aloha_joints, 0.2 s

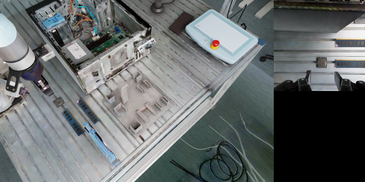R joints 12 -129 147 -108 -89 -257, 172 178 125, 0 0 -100, 100 1 0, 51. Camera 662 209 770, -36 29 -89, 65 76 -2
[0.217, -2.246, 2.568, -1.894, -1.552, -4.487, 0.58]

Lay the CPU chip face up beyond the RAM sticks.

done
